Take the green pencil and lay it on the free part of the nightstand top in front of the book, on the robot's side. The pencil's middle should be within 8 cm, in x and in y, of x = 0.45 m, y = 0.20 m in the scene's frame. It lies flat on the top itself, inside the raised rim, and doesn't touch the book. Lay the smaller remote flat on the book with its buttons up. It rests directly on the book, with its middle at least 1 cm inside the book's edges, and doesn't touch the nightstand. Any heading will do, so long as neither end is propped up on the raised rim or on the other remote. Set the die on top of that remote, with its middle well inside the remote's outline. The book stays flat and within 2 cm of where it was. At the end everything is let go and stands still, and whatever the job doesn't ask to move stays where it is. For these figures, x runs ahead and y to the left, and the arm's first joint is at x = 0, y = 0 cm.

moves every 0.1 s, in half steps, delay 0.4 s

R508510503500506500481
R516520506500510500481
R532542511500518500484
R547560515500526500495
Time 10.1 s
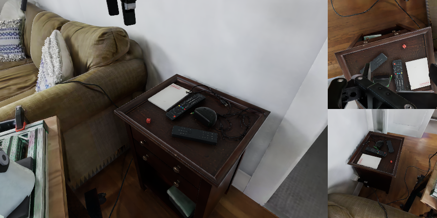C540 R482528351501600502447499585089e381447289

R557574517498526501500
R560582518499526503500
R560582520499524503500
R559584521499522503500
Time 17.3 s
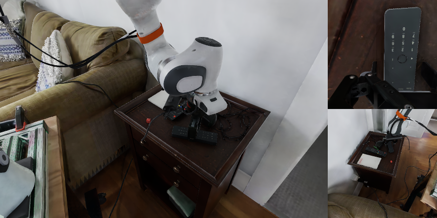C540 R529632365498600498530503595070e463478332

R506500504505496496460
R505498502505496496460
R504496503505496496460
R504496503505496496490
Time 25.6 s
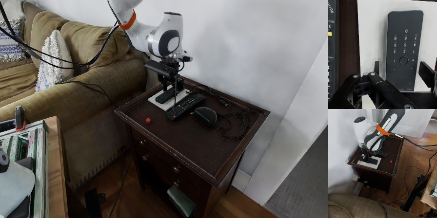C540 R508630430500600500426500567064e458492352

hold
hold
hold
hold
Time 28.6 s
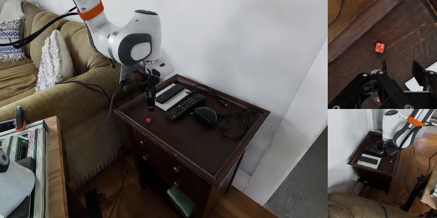C540 R487620393498600498491501600045e444464338

R485488469505526496500
R488488470503524496500
R491486476503518496500
R492486479503510496500
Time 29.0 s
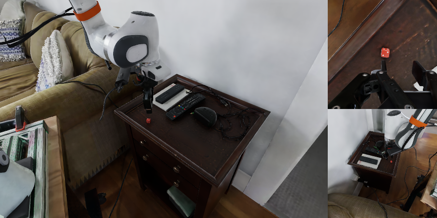C540 R486620390498600498500502600045e443463338

R494484483505506496500
R495484485505506496500
R495486485503506496500
R495486485503504496500
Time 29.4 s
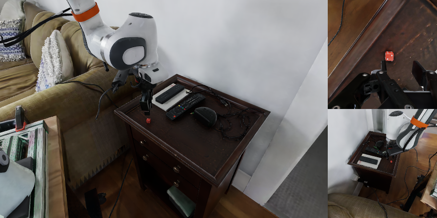C540 R485621389498600498509502600045e442463338

R495486485
R495490489
R497494493
hold
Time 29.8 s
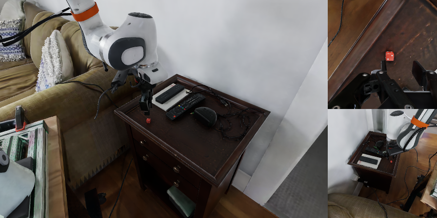C540 R485620388499600499511501599045e441462337

hold
R504504503
R504504503
R504504503
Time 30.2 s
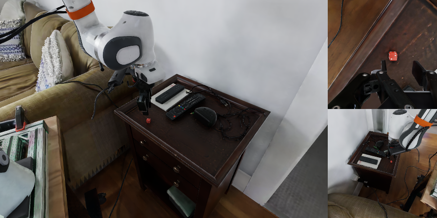C540 R484618386500600500512500599045e440460337

R504504503
R504504503
R504504503
R504504503
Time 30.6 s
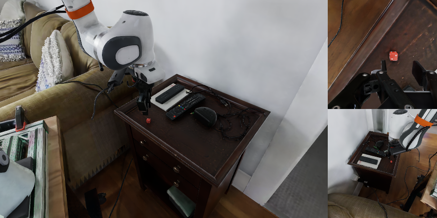C540 R484618386500600500511500599045e439460336

R504504503
R504516505500502500492
R508528507500504500492
R510546506500504500494
R509560505
R507564505
R504560505500504500500
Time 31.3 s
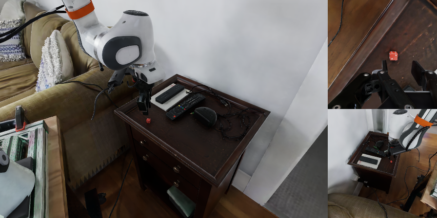C540 R484619386500600500511500599037e440461337

R505548506
R503536507
R503526507
R503518507
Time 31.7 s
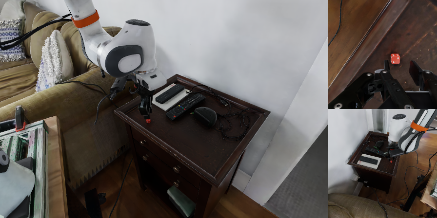C540 R485626386500600500512500599037e444465340

R503514505
R503514505
R500514504
R499514503
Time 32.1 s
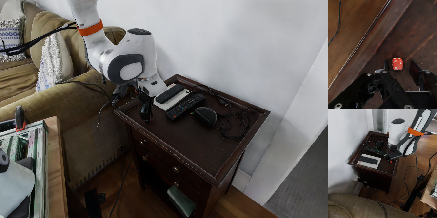C540 R485630386500600500513500599037e446468343

R498512501500502500463
R499508503500502500463
R499504503500502500466
R499502503500502500477
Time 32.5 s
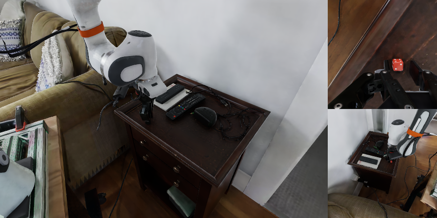C540 R485632386500600500513500599037e447469343

R499500503500502500485
R498498501500502500485
R496496502500502500485
R496494500
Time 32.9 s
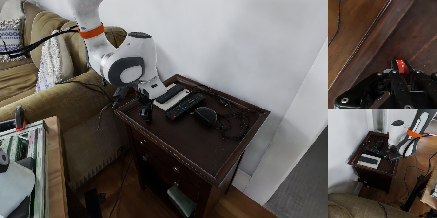C540 R485632386500600500513500599014e447470343

R495486498
R494480496
R490462494
R488446493
R486432489
R482426486
R483444488
R486464489
R487482491
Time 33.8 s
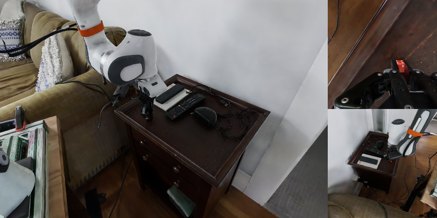C540 R486629387501600501513499599014e445468342

R486490489
R485492487
R486492489
R486492489
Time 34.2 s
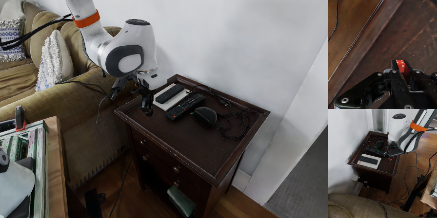C540 R486624388501600501513498599014e443464340

R486492489
R487492491
R490490494
R494490496
R496494497
R499496498
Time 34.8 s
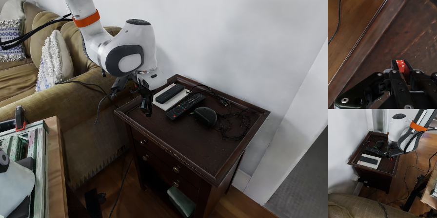C540 R485624387500600500513500599014e442464340

hold
hold
hold
hold
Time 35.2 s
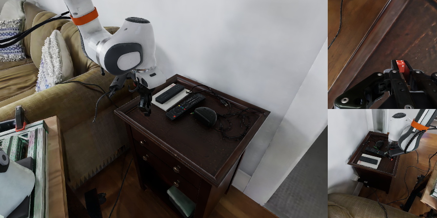C540 R484622386500600500514500599014e442463339

R502490504
R503480507
R517472532
R532468553
R545474576
R554482590
R556492593
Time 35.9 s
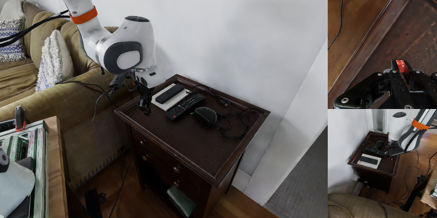C540 R484621387500600500514500599014e441462339

R559504596
R562516597
R563522599
R551526575
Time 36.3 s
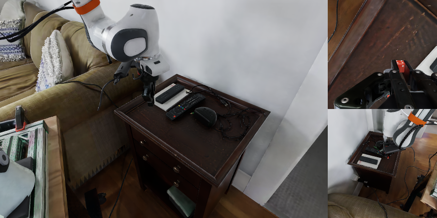C540 R489614397500600500514500599014e440462340

R554530576
R555532578
R560530584
R563536590
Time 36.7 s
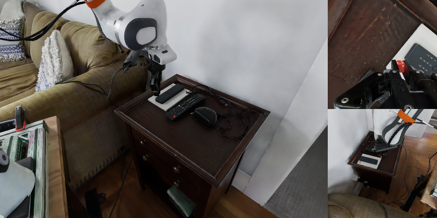C540 R494613408499600501514499599014e441465343

R563542590
R552542568
R547550557
R543554548
